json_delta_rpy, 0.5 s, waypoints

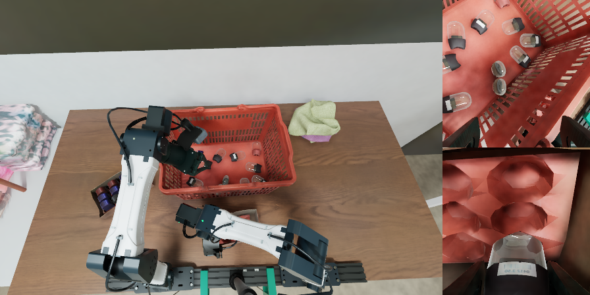R 171 83 61, 14 -2 -99, -5 100 -3, 45. L 320 113 298, 15 -57 -81, -61 -69 38, 60. Camera 46 59 916, 46 -2 -89, -3 -100 0

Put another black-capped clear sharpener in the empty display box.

{"right": {"position": {"x": 1.9, "y": -3.0, "z": 103.6}, "rotation": {"roll": 11.1, "pitch": -6.4, "yaw": -12.7}, "grip": 0.52}, "left": {"position": {"x": 19.4, "y": 5.1, "z": -33.3}, "rotation": {"roll": 11.1, "pitch": -6.7, "yaw": -19.9}}}
